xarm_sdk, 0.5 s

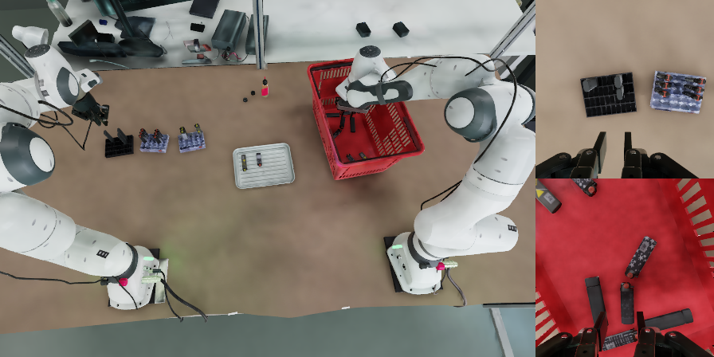R 601 -362 83, 0 0 -100, 26 97 0, 35. L 522 644 213, 0 0 -100, 2 -100 0, 22. Camera -175 15 1166, 41 -1 -91, -5 -100 -1
right.set_servo_cartesian([601.3, -361.7, 82.7, 180.0, -0.1, 164.9])
right.set_gripper_position(342)
left.set_servo_cartesian([522.1, 643.7, 213.0, 179.9, 0.1, 1.4])
left.set_gripper_position(213)

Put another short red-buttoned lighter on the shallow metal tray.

right.set_servo_cartesian([607.6, -358.9, 33.0, 180.0, 0.1, 164.5])
right.set_gripper_position(350)
left.set_servo_cartesian([522.3, 643.7, 212.9, 180.0, 0.1, 1.4])
left.set_gripper_position(210)
